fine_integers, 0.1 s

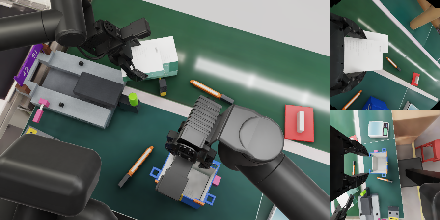R 244 -202 358, 0 0 -100, 12 99 0, 62. L 524 22 164, 25 -43 -87, -86 -51 1, 98. Camera 51 -217 1200, 32 11 -94, 34 -94 0
24439,-20166,35789,-1854,-31359,60,6197,52399,2241,16443,24422,-13912,6419,9761

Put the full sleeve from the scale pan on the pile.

24439,-20166,35789,-1854,-31359,60,6228,54951,1604,15274,24422,-13914,6418,9326
